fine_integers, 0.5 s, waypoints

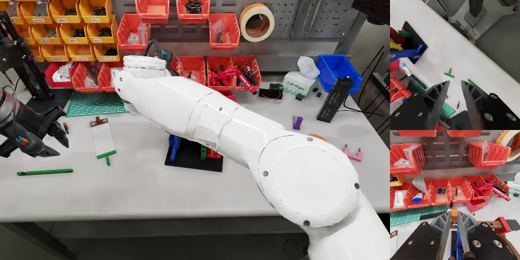R 665 164 235, 83 -2 -56, -4 -100 -1, 11. L 400 405 218, 23 -14 -96, -69 68 -26, 22. Camera 85 38 672, 67 7 -74, 10 -99 0
66520,16377,23515,27712,-566,14645,1148,39972,40550,21795,-11583,27327,-3325,2224

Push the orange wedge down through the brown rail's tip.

66122,16336,24115,27805,-504,14421,0,39997,40468,21693,-11597,27335,-3249,2288
